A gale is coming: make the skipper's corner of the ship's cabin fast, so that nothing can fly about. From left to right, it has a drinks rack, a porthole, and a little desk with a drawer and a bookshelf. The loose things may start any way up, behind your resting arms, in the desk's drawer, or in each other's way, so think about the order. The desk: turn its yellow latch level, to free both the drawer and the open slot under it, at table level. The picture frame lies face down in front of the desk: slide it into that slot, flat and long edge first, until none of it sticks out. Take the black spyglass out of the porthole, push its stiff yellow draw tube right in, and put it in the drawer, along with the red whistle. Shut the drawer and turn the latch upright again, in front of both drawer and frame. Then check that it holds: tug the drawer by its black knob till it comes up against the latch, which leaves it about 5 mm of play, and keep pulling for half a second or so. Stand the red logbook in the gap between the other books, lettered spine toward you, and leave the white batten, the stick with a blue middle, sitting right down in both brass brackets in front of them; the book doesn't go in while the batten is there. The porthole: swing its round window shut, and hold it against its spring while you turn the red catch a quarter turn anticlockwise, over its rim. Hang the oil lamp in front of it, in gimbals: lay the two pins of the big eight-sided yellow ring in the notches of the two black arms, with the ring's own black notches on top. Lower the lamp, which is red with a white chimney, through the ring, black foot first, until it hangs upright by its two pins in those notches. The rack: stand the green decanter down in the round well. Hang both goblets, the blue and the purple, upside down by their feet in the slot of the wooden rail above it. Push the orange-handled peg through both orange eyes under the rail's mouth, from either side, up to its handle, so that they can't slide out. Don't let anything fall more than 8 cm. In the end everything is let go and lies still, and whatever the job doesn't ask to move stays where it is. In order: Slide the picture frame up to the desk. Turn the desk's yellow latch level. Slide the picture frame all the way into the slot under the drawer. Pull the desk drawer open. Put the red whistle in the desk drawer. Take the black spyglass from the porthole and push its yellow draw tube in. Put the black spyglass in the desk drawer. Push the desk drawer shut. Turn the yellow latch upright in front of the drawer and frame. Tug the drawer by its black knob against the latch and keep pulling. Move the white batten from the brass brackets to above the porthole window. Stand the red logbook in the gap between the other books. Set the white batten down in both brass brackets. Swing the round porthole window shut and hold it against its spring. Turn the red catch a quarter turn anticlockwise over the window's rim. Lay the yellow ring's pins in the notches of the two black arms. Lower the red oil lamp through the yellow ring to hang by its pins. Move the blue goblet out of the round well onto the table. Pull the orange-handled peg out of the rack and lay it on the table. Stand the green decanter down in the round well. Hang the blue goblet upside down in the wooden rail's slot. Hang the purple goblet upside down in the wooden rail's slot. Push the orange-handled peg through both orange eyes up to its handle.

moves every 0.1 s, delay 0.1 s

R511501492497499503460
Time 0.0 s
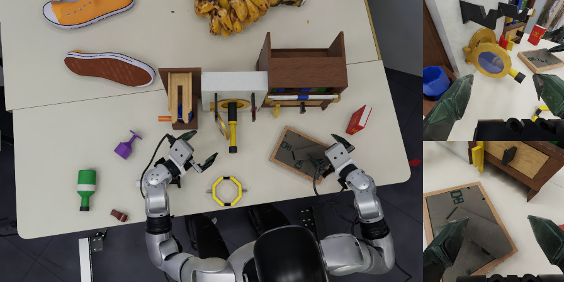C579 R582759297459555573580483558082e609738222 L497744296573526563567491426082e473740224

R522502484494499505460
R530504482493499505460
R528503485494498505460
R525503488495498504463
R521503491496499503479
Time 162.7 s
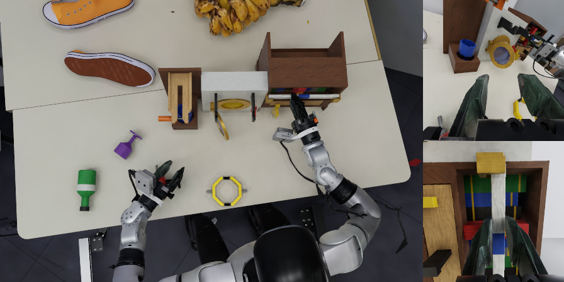C579 R557735327464496593503400497016e602738249 L477742279557514581578461451041e460713203

R500505500499500500511
R500504500
R500504500
R500502499
hold
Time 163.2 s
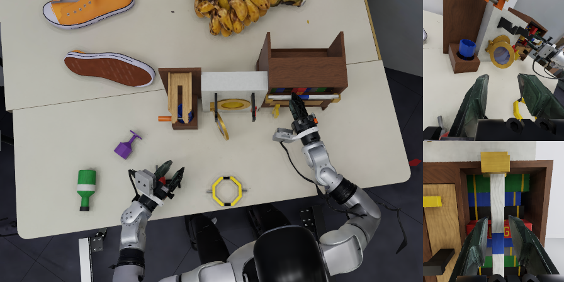C579 R558736327464497593503400498028e602738249 L477742279557514581578461451041e460714203

hold
hold
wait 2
R502500492 L508506511502502499460
R506501484 L516511522504503497460
R505499486 L513513518502503498473
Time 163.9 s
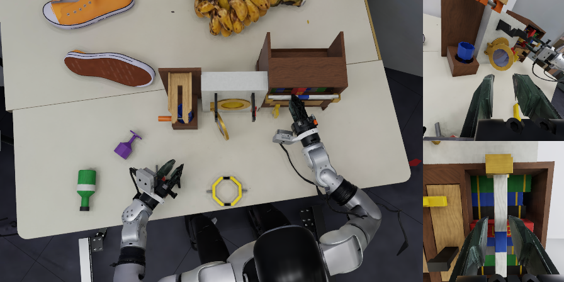C579 R558737325463498593503400499028e603738248 L479741282558510581577462449017e460716204

R506496488 L514520516498503499493
R506497488 L518519520499504498500
R507498485 L523518526501505497500
R498499483500498504500 L522520526498505498500
R491501481500496509500 L523520527496505498500
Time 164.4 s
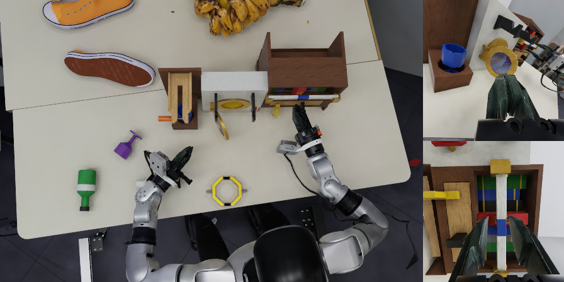C579 R560738318463499593503400500028e606738242 L487747293563504577572460443000e464729215

R486504481500496512500 L523519528495506497500
R483508484498495516500 L524516527495505498500
R479511485497493518500 L525514527494504499500
R484510490497494514500 L520510519495503500500
R486513492496495514500 L510507510497502500500
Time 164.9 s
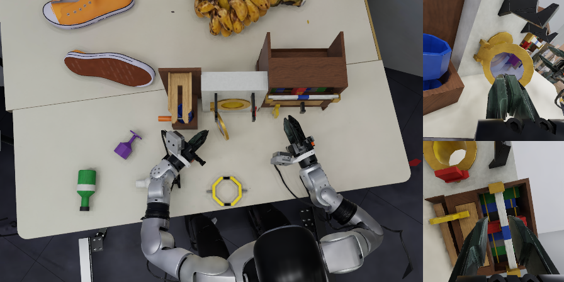C579 R554740311458491590524403501028e604742237 L498753306569505573566453441000e470734229

R484515493495494517500 L503504502
R483518494494493520500 L504499500
R484518495493492521500 L506497500
R486517496492493521500 L506497500
R487514497492493522500 L506497500
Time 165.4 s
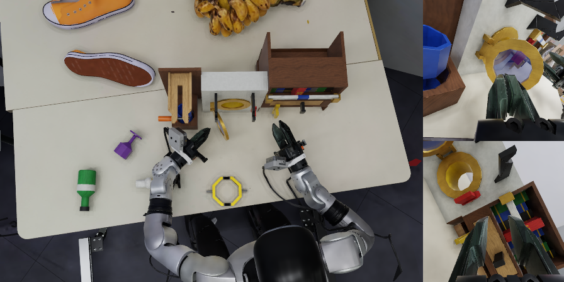C579 R548745309454484587548413510028e599746236 L498755307569507572566452442000e472735232

R488513499491494522500 L505497500
R489512499490495522500 L503497500
R491512500489496522500 L502498500
R492511500489496522500
R493510500489497521500
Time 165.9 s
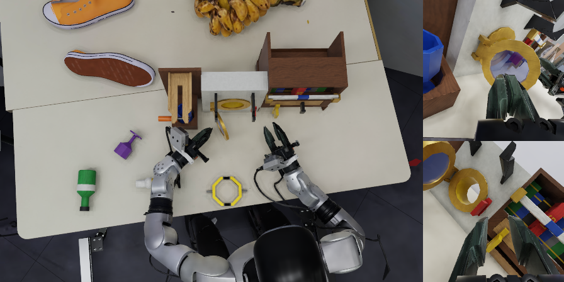C579 R543750309454481586571434523028e595749236 L499755307570507571565452441000e472735232

R494509500488498521500
R494508500487499521500
R495507500486500521500
R494506499486501520500
R494507498485502519500
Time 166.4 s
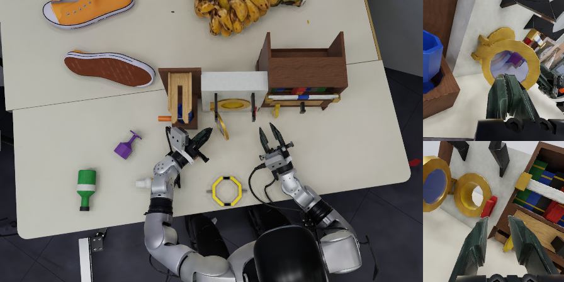C579 R541753309459482589587463533028e590751235 L500754307570506571565452441000e472735232

R492506496484503518500
R491505495484503517500
R493504495489502511500
R492503497491502508500
R490502498491502508500
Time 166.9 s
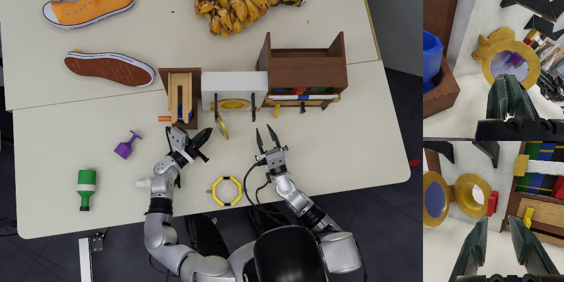C579 R539754309467492594594489532028e585753232 L499754307570507571565452441000e472735232

R488502498490502509500
R489500498492501508500
R491499498495500505500
R493499497497499503500
R494499497
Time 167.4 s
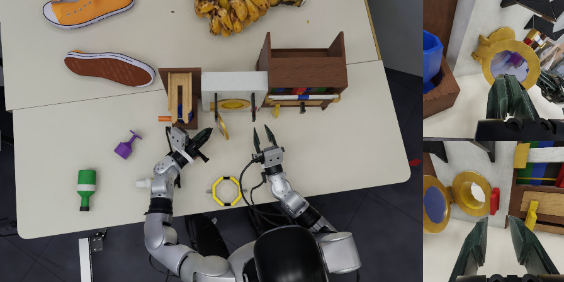C579 R537755309472499596596500528028e582753231 L499754307570507571565452441000e472735232

R493499497
R493499497
R493499497
R494499497
R496499498
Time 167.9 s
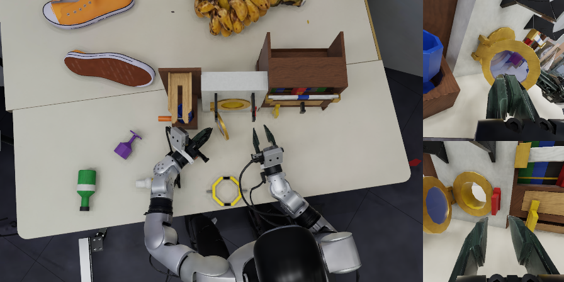C579 R537755309472499596596501528028e582753231 L499754307570507571565452441000e472735232

R498500499
hold
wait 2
L510500505
L520500510
L527500516
